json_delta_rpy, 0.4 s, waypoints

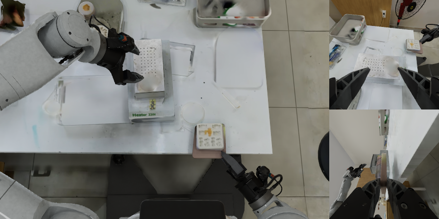R 212 -153 38, 78 63 0, 0 0 -100, 15. L 441 103 220, 9 -56 -82, -99 -16 0, 69. Camera 93 26 1042, 26 0 -97, 1 -100 0

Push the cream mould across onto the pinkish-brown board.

{"right": {"position": {"x": -4.6, "y": -2.6, "z": -10.3}, "rotation": {"roll": 0.0, "pitch": 0.1, "yaw": -0.5}, "grip": 0.00}, "left": {"grip": 0.88}}
